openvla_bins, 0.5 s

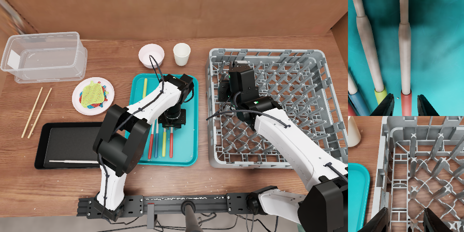R 199 -115 706, 2 -42 91, 100 2 -1, 30. L -9 47 780, -2 55 83, 100 4 0, 23. Camera 793, -1 -33 -94

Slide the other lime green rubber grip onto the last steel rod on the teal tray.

128 128 128 128 128 128 84 127 127 123 127 128 128 63
